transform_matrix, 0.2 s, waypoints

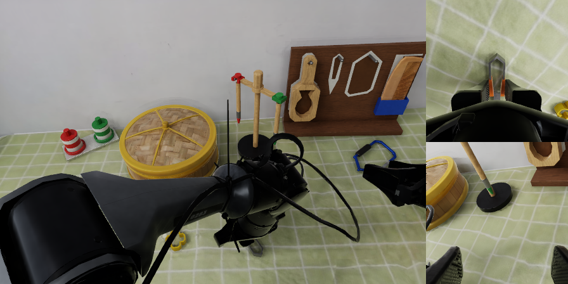R 329 -229 154, 78 50 -38, 38 -86 -35, 58. L 306 -11 16, 22 14 -97, -47 88 2, 21. Camera 18 20 539, 71 4 -70, -1 -100 -7
right matrix: 0.498 0.378 0.781 0.329 -0.133 -0.856 0.500 -0.229 0.857 -0.353 -0.375 0.154; gripper: 0.058
left matrix: -0.852 -0.475 0.220 0.306 -0.455 0.880 0.137 -0.011 -0.259 0.017 -0.966 0.016; gripper: 0.021

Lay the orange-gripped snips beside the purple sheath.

right matrix: 0.497 0.379 0.781 0.329 -0.133 -0.856 0.500 -0.229 0.858 -0.352 -0.375 0.154
left matrix: -0.852 -0.474 0.220 0.306 -0.454 0.880 0.137 -0.011 -0.259 0.017 -0.966 0.016; gripper: 0.014
